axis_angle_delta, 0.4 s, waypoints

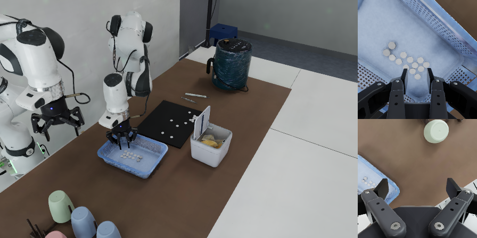R 430 -444 321, 0 0 -100, -66 -75 0, 88. L 436 -183 75, 1 1 -100, -71 -70 -2, 33. Camera 1109 -836 943, -40 68 -62, 85 52 1

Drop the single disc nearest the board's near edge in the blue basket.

right position: 0.0 0.0 0.0
left position: 1.4 15.1 3.1; rotation: -0.61 0.76 -0.24 1.1; gripper: 3.4
